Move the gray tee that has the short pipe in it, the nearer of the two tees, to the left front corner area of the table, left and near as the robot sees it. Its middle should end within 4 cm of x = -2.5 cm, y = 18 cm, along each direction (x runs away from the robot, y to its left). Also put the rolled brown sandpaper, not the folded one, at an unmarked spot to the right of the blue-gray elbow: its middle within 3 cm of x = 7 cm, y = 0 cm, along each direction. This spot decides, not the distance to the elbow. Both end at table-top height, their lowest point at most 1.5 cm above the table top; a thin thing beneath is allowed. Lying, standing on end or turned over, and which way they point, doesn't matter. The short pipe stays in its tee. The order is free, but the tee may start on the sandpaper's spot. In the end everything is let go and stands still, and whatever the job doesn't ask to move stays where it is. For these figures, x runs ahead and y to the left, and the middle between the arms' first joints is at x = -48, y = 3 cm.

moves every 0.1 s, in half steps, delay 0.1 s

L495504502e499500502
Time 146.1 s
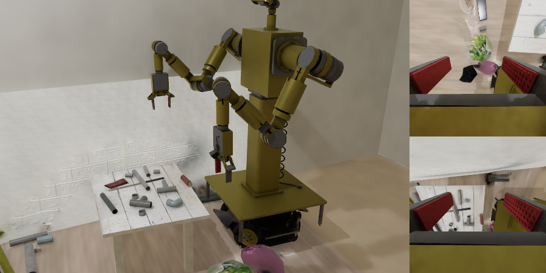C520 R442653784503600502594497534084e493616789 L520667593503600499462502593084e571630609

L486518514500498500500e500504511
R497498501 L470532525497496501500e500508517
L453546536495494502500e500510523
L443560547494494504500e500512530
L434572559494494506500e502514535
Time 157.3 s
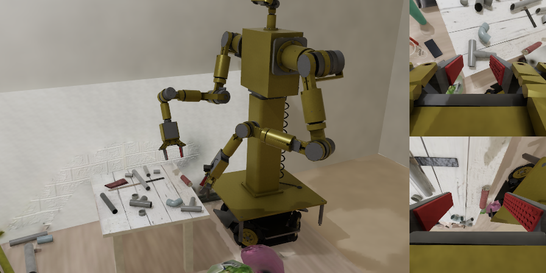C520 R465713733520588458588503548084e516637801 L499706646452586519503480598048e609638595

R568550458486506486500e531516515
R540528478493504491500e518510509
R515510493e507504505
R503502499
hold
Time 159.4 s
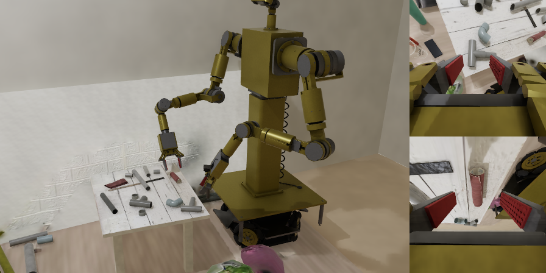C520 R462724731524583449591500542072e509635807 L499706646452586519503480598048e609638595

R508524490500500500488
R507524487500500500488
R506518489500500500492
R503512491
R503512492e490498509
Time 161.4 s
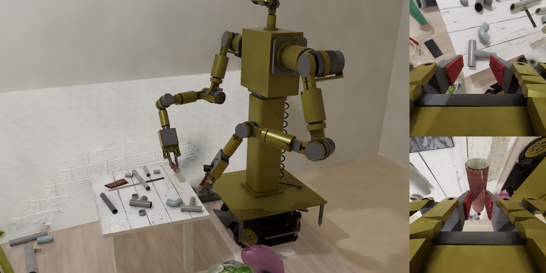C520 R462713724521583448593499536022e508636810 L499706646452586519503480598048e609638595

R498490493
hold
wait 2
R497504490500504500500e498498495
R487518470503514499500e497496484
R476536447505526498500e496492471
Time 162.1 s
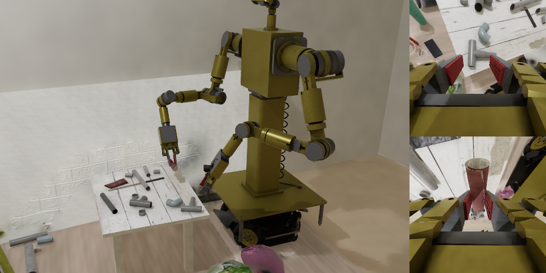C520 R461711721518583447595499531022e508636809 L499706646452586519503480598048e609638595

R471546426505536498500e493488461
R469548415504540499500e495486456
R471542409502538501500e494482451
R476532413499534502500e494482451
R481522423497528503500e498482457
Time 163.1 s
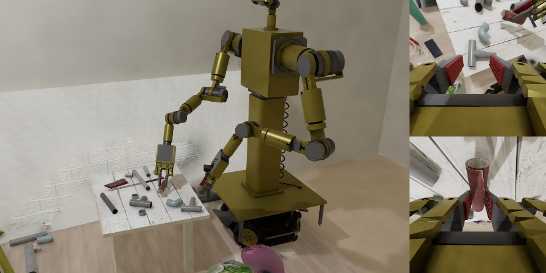C520 R449725689491583445599500483022e507630792 L499706646452586519503480598048e609638595

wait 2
R500512500
R500524500
R502520501
R502514501e480494510
R500514500e477492511
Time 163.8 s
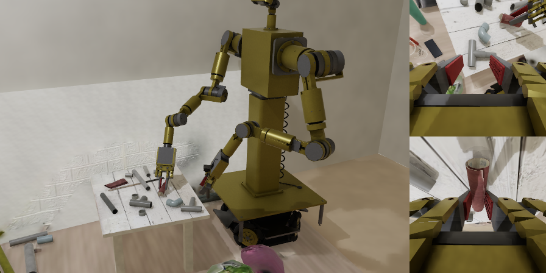C520 R450728688491583444599500483022e506629791 L499706646452586519503480598048e609638595

R496512505502500501526
R497506501500500500526
R500502500500500500521
R500500500500500500505
R501480503e493508525
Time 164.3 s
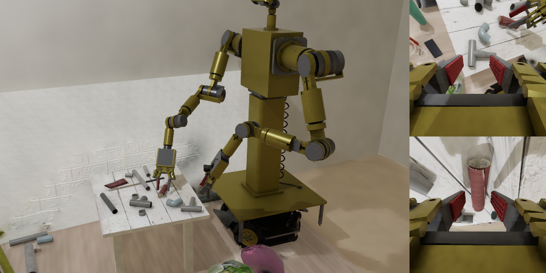C520 R450731689491583445599500483046e503628793 L499706646452586519503480598048e609638595

R501462509
R501440515
R502422518
R502414518
R502416518e481502546
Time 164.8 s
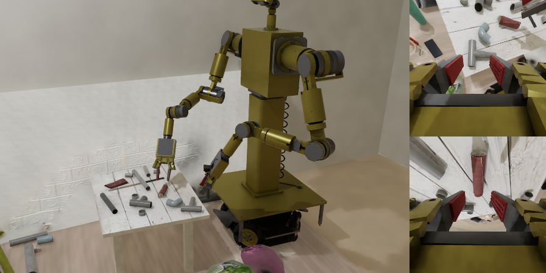C520 R450715691491583445599499483046e502631801 L499706646452586519503480598048e609638595

R500452511e481496529
R498488506
hold
hold
hold
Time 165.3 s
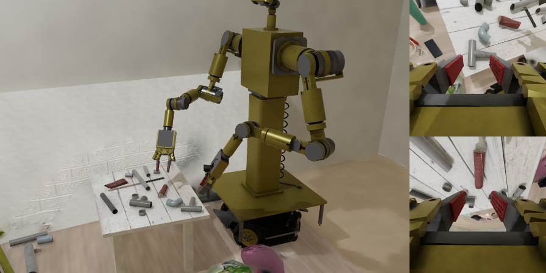C520 R450707693490582444599500483046e500631806 L499706646452586519503480598048e609638595

hold
hold
hold
hold
hold
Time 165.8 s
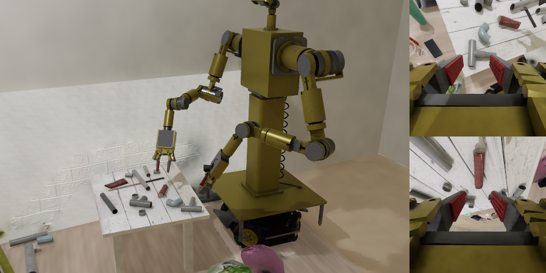C520 R450707693490582444599500483046e500631806 L499706646452586519503480598048e609638595

hold
hold
hold
hold
hold
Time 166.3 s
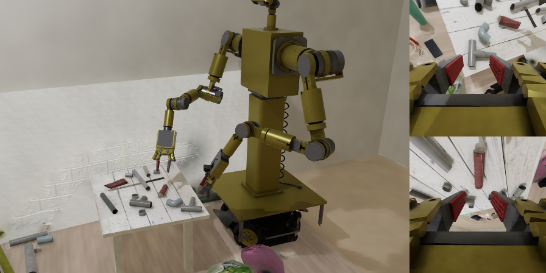C520 R450707693490582444599500483046e500631806 L499706646452586519503480598048e609638595

done
